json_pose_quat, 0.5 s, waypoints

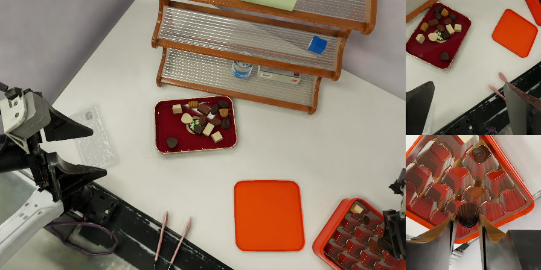R 306 -413 112, 12 11 -99, 64 -77 -1, 25. L 135 213 319, 70 -56 -44, -50 -83 24, 86. Camera 150 -2 761, 23 14 -96, 51 -86 0
{"right": {"position": [0.306, -0.413, 0.112], "rotation": [0.032, -0.937, -0.340, -0.073], "gripper": 0.025}, "left": {"position": [0.135, 0.213, 0.319], "rotation": [0.239, 0.832, -0.168, 0.472], "gripper": 0.086}}

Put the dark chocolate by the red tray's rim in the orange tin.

{"right": {"position": [0.299, -0.452, 0.114], "rotation": [0.014, -0.947, -0.316, -0.053], "gripper": 0.018}}
